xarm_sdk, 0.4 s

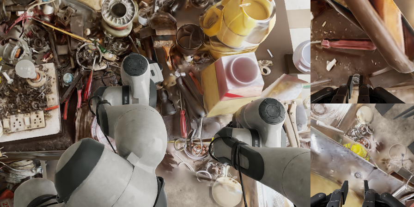R 414 -179 62, 5 5 -100, -73 68 0, 32. L 467 192 17, 1 6 -100, -24 -97 -6, 16. Camera 187 60 1212, 21 4 -98, 20 -98 0
right.set_servo_cartesian([414.0, -179.1, 62.2, 180.0, 3.8, -133.2])
right.set_gripper_position(306)
left.set_servo_cartesian([467.1, 192.5, 17.1, -176.5, 0.0, -13.7])
left.set_gripper_position(148)

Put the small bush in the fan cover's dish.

right.set_servo_cartesian([415.7, -177.8, 27.2, 180.0, 3.9, -133.3])
left.set_servo_cartesian([451.9, 185.5, 70.8, -176.5, 0.2, -14.4])
left.set_gripper_position(3)
